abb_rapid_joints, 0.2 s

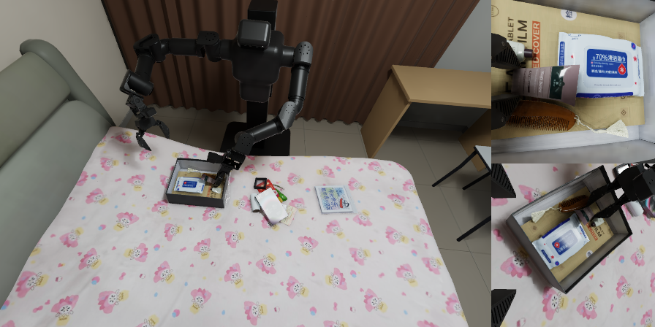R joints -72 -90 79 -99 -42 28 58, 450 -432 274, 23 41 -88, 86 -50 0, 108. L joints -59 1 -80 -58 17 46 -37, 480 -147 68, 12 -39 -91, -99 -9 -9, 34. Camera 1249 140 1185, -64 -10 -76, -16 99 0
T_ROB_R: MoveAbsJ [-71.6,-89.9,79.4,-99.3,-41.9,28.0,57.7], vmax, fine, tool0;
T_ROB_R: g_MoveTo 107.7;
T_ROB_L: MoveAbsJ [-59.2,0.8,-80.3,-58.0,16.9,46.0,-36.8], vmax, fine, tool0;
T_ROB_L: g_MoveTo 34.0;

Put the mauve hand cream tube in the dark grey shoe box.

T_ROB_R: g_MoveTo 107.5;
T_ROB_L: MoveAbsJ [-61.0,0.6,-83.6,-56.6,20.8,44.8,-34.9], vmax, fine, tool0;
T_ROB_L: g_MoveTo 49.0;
